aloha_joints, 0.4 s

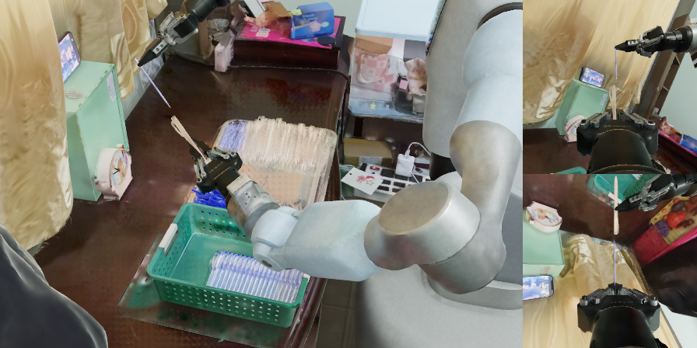R joints 55 65 -82 96 -42 8 -19, 608 153 393, 56 66 -50, -58 74 32, 2. L joints 3 -17 66 -102 -95 -34 22, 522 168 240, 73 -68 4, -65 -66 38, 9. Camera 183 1083 954, 17 -76 -63, -98 -22 0
[0.059, -0.297, 1.149, -1.782, -1.657, -0.592, 0.385, 0.09, 0.964, 1.138, -1.434, 1.679, -0.731, 0.140, -0.325, 0.02]

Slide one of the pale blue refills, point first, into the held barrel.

[0.059, -0.297, 1.149, -1.782, -1.657, -0.592, 0.385, 0.00, 0.955, 1.160, -1.432, 1.670, -0.725, 0.127, -0.338, 0.00]
